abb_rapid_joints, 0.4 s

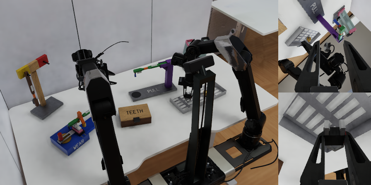R joints 28 113 -89 64 6 69, 270 -167 56, -6 9 -99, -65 -76 -3, 28. L joints -8 112 -104 45 -44 -81, 401 151 187, 30 -75 -59, 73 -23 65, 35. Camera -504 504 922, 68 -36 -65, -48 -88 -1
T_ROB_R: MoveAbsJ [28.1,112.8,-88.6,64.1,5.8,69.0], vmax, fine, tool0;
T_ROB_R: g_MoveTo 27.6;
T_ROB_L: MoveAbsJ [-8.2,111.6,-103.5,44.7,-44.2,-81.3], vmax, fine, tool0;
T_ROB_L: g_MoveTo 35.3;

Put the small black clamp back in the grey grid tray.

T_ROB_R: MoveAbsJ [24.9,117.2,-88.6,63.6,9.5,67.6], vmax, fine, tool0;
T_ROB_R: g_MoveTo 15.9;
T_ROB_L: g_MoveTo 36.5;
